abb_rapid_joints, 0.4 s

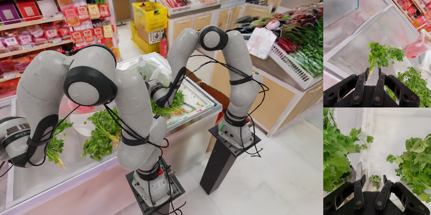R joints 19 34 33 -122 -56 148 91, 363 162 34, 21 1 -98, 7 -100 0, 60. L joints 28 7 36 -131 -50 133 61, 336 745 198, 51 -10 -85, 50 -77 39, 34. Camera -370 440 941, 60 -36 -71, -52 -85 0
T_ROB_R: MoveAbsJ [19.3,34.3,32.8,-121.5,-56.4,148.3,91.0], vmax, fine, tool0;
T_ROB_R: g_MoveTo 60.5;
T_ROB_L: MoveAbsJ [27.6,7.2,35.5,-130.6,-50.2,133.2,61.0], vmax, fine, tool0;
T_ROB_L: g_MoveTo 34.2;

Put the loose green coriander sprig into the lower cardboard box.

T_ROB_R: MoveAbsJ [18.9,34.5,32.9,-121.5,-56.0,148.7,90.5], vmax, fine, tool0;
T_ROB_R: g_MoveTo 49.5;
T_ROB_L: MoveAbsJ [27.4,7.2,35.7,-130.6,-50.2,133.1,60.9], vmax, fine, tool0;
T_ROB_L: g_MoveTo 34.7;
